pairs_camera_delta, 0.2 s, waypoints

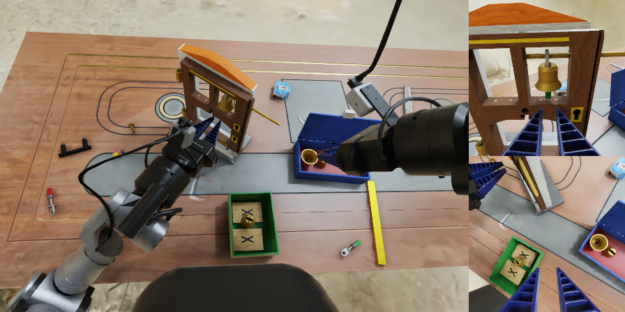R 179 -5 504, -48 1 88, 81 -39 44, 22. L -46 -83 610, 52 -73 44, 84 51 -15, 18. Camera 723, 9 -43 -90

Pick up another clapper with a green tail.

R: position x=+19 y=+21 z=+0 rotation rx=-3.2 ry=+2.1 rz=+4.6 grip=+4 | L: rotation rx=+0.0 ry=+0.0 rz=-0.1 grip=-1
